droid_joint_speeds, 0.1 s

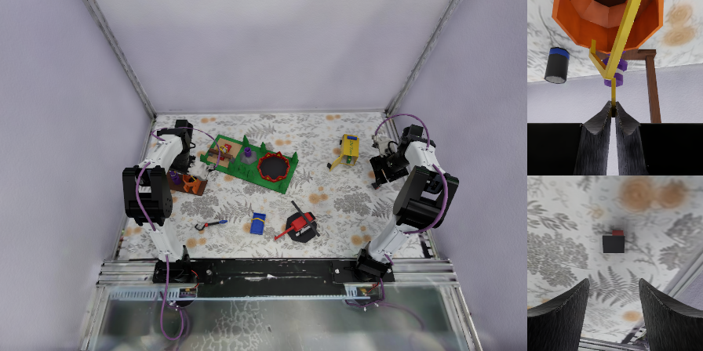R joints -23 104 76 -52 -10 -41, 323 -434 84, 24 9 -97, 34 -94 -1, 56. L joints -1 107 82 -61 -18 103, 367 389 114, 8 32 -94, -97 23 0, 4. Camera -170 14 965, 51 2 -86, 0 -100 -2

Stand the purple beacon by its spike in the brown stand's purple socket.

[0.00, 0.00, 0.00, 0.00, 0.00, 0.00, 0.38, -0.01, 0.02, -0.03, 0.05, 0.00, -0.01, 1.00]
